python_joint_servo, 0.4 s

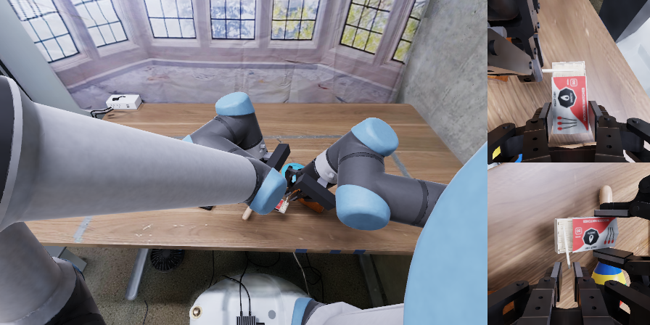R joints -197 -98 145 -143 -65 194, 387 -119 91, 22 38 -90, 44 78 44, 12. L joints -225 -78 123 -140 -109 74, 383 -54 86, -16 -30 -94, -87 49 0, 34. Camera 10 7 619, 69 1 -72, -1 -100 -2
right.servo_j([-3.443, -1.707, 2.529, -2.493, -1.127, 3.380])
right.gripper.move(0.012)
left.servo_j([-3.922, -1.370, 2.151, -2.449, -1.902, 1.285])
left.gripper.move(0.034)

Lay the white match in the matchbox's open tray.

right.servo_j([-3.550, -1.911, 2.482, -2.195, -1.120, 3.261])
right.gripper.move(0.032)
left.servo_j([-3.922, -1.364, 2.154, -2.458, -1.902, 1.285])
left.gripper.move(0.000)
